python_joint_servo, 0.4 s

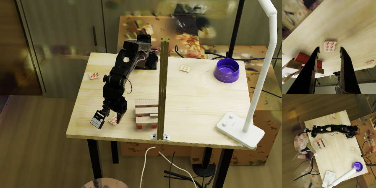R joints 16 52 -55 84 -110, 278 -87 29, 13 -5 -99, -63 -78 -5, 38. Camera 1051 28 991, -67 -2 -74, -3 100 -1
arm.servo_j([0.283, 0.914, -0.962, 1.473, -1.925])
arm.gripper.move(0.038)

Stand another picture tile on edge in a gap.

arm.servo_j([0.291, 0.901, -0.929, 1.457, -1.922])
arm.gripper.move(0.041)
